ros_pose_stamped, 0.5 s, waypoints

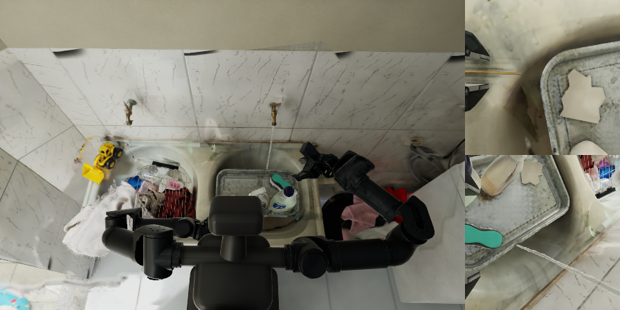R 414 -274 202, 31 53 -79, 87 -50 0, 79. L 186 89 19, 30 -7 -95, -23 -97 0, 26. Camera -147 -4 1326, 49 1 -87, 2 -100 0
right_pose: {position: {x: 0.4135, y: -0.2743, z: 0.2024}, orientation: {x: -0.819, y: -0.474, z: -0.282, w: 0.162}}
right_gripper: {position: 0.0791}
left_pose: {position: {x: 0.1856, y: 0.0893, z: 0.0188}, orientation: {x: 0.981, y: -0.116, z: 0.154, w: 0.020}}
left_gripper: {position: 0.0264}

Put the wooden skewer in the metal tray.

right_pose: {position: {x: 0.4135, y: -0.2743, z: 0.2026}, orientation: {x: -0.819, y: -0.474, z: -0.282, w: 0.162}}
right_gripper: {position: 0.0799}
left_pose: {position: {x: 0.1868, y: 0.0894, z: 0.0157}, orientation: {x: 0.981, y: -0.115, z: 0.154, w: 0.019}}
left_gripper: {position: 0.0257}
